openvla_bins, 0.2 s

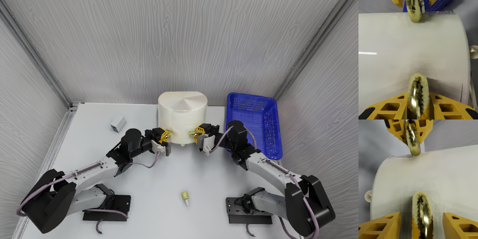R 78 62 835, -86 -21 47, 4 -94 -33, 39. L -60 67 842, 75 -32 57, 1 88 48, 16. Camera 930, 3 -51 -86

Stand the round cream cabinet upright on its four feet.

128 128 128 128 128 128 106 128 128 128 128 128 128 0
